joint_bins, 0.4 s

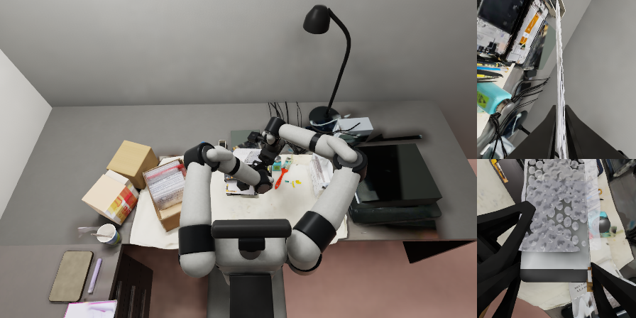R joints -90 35 -83 -94 68 68 -23, 422 -109 246, 4 4 -100, 85 -53 1, 72. L joints -101 -1 -113 -101 -66 -14 -77, 420 -48 204, 88 18 -43, 30 50 81, 10. Camera -182 25 1226, 52 0 -85, -2 -100 -1

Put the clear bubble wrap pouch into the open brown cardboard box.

131 131 128 125 132 121 136 87 128 126 124 130 127 127 125 0
